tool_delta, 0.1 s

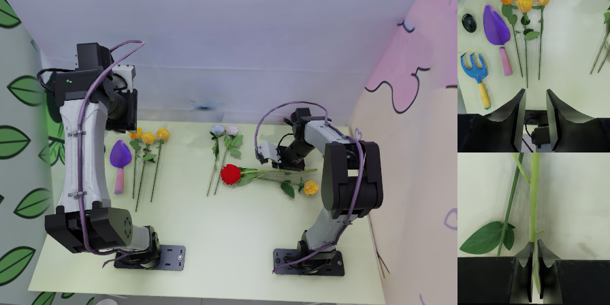R 198 843 435, -34 94 -3, -5 1 100, 4. L -258 595 433, 0 88 47, 100 1 -2, 26. Camera 870, 0 86 52, 100 0 0

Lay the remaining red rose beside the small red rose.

R524494434500501501496 L500500500500500500499
